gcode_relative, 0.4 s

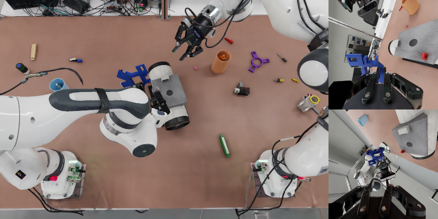R 392 -46 389, -76 63 -16, -41 -65 -64, 39. L 303 115 280, 87 10 -48, -42 -37 -83, 14. Camera -87 14 1038, 35 0 -94, -1 -100 0

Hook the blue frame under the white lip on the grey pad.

T1 G91 G1 X0.3 Y0.1 Z0.1 A-0.2 B-0.1 C-0.2 S39.1
T2 G91 G1 X-4.1 Y-43.0 Z21.1 A-8.3 B-7.3 C-7.3 S0.0
